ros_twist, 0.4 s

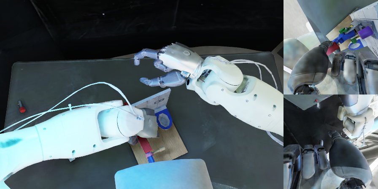R 473 34 391, -4 86 -51, -90 -25 -35, 37, tips -44 -72 200, -40 -116 199, -20 -77 98, -1 -80 91, 17 -86 81. L 321 43 191, -3 23 -97, 39 -89 -23, 25, tips -45 81 195, -44 115 195, -20 75 101, 1 78 94, 18 84 83. Camera 176 51 1037, 33 -2 -94, -6 -100 0

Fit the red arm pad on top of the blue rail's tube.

right_twist: {linear: {x: 0.000, y: 0.000, z: 0.000}, angular: {x: 0.00, y: 0.00, z: 0.00}}
right_gripper: {position: 0.040}
right_thumb: {thumb_x: 0.000, thumb_y: 0.000, thumb_z: 0.000}
right_index: {index_x: 0.000, index_y: 0.000, index_z: 0.000}
right_middle: {middle_x: 0.000, middle_y: 0.000, middle_z: 0.000}
right_ring: {ring_x: 0.000, ring_y: 0.000, ring_z: 0.000}
right_little: {little_x: 0.000, little_y: 0.000, little_z: 0.000}
left_twist: {linear: {x: -0.005, y: -0.009, z: -0.015}, angular: {x: 0.02, y: -0.02, z: -0.02}}
left_gripper: {position: 0.000}
left_thumb: {thumb_x: 0.000, thumb_y: 0.000, thumb_z: 0.000}
left_index: {index_x: 0.000, index_y: 0.000, index_z: 0.000}
left_middle: {middle_x: 0.000, middle_y: 0.000, middle_z: 0.000}
left_ring: {ring_x: 0.000, ring_y: 0.000, ring_z: 0.000}
left_little: {little_x: 0.000, little_y: 0.000, little_z: 0.000}
